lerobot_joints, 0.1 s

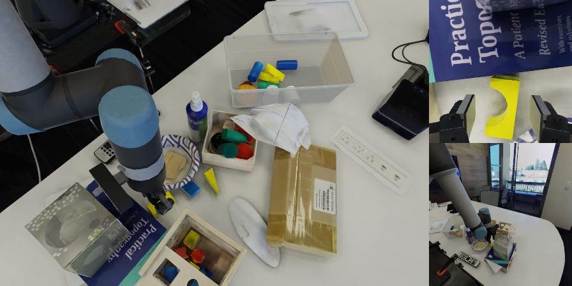R joints -209 -49 122 -170 -96 67, 510 -155 74, 6 -15 -99, -99 9 -7, 44. Camera 716 -191 670, -30 34 -89, 74 67 1
{"j1.pos": -208.7, "j2.pos": -49.3, "j3.pos": 122.3, "j4.pos": -170.1, "j5.pos": -95.7, "j6.pos": 66.7, "grip.pos": 52}

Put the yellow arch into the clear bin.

{"j1.pos": -208.4, "j2.pos": -48.9, "j3.pos": 122.3, "j4.pos": -170.3, "j5.pos": -95.9, "j6.pos": 66.7, "grip.pos": 52}
